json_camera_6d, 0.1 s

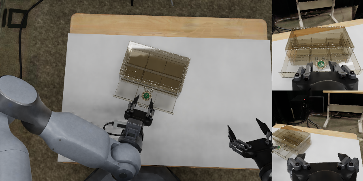R 321 98 1022, -20 -64 74, 97 -22 7, 90. L 30 29 1178, 23 -59 78, 96 28 -6, 44. Camera 1263, 0 -22 -98
{"right": {"position": [0.321, 0.098, 1.022], "rotation": [-0.116, -0.734, -0.670, 0.974, -0.217, 0.069], "gripper": 0.090}, "left": {"position": [0.030, 0.029, 1.178], "rotation": [0.185, -0.758, -0.625, 0.956, 0.285, -0.063], "gripper": 0.044}}

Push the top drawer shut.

{"right": {"position": [0.321, 0.098, 1.022], "rotation": [-0.116, -0.734, -0.670, 0.974, -0.217, 0.069], "gripper": 0.090}, "left": {"position": [0.024, 0.049, 1.156], "rotation": [0.208, -0.834, -0.511, 0.957, 0.282, -0.070], "gripper": 0.045}}
